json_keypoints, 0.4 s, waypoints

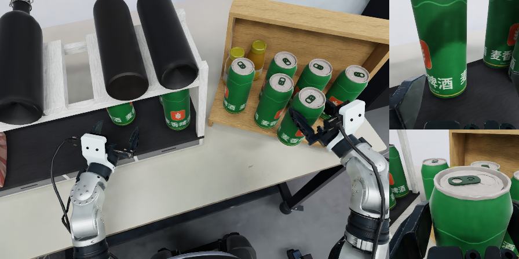R 358 -283 204, 94 33 -5, 33 -94 0, 65. L 411 135 132, 93 -36 -5, -36 -93 0, 85. Camera 64 9 681, 49 -8 -87, -16 -99 0
{"right": {"points": [245.4, -322.3, 210.5, 344.4, -242.3, 204.3, 372.6, -322.8, 204.3]}, "left": {"points": [299.2, 178.1, 138.7, 392.6, 86.6, 132.5, 429.8, 184.4, 132.5]}}

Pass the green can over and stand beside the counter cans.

{"right": {"points": [222.9, -198.3, 217.9, 299.3, -99.1, 213.9, 341.2, -157.4, 213.6]}, "left": {"points": [235.2, 186.8, 149.5, 288.9, 67.2, 144.3, 359.7, 146.1, 143.0]}}
